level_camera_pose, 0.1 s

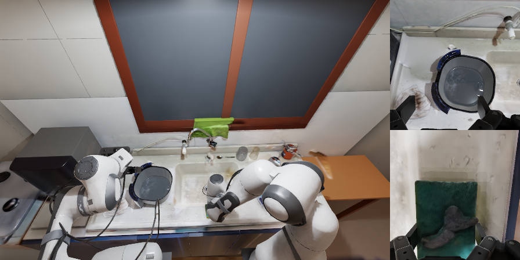R 107 1117 369, 0 99 -12, 6 -12 -99, 79. L -328 730 429, -3 87 49, 100 0 6, 88. Camera 1134, 0 72 70, 100 0 0
R527779342500599488506488401079 L418682357497587549600500506088

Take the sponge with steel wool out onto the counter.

R527780342501600490504490401088
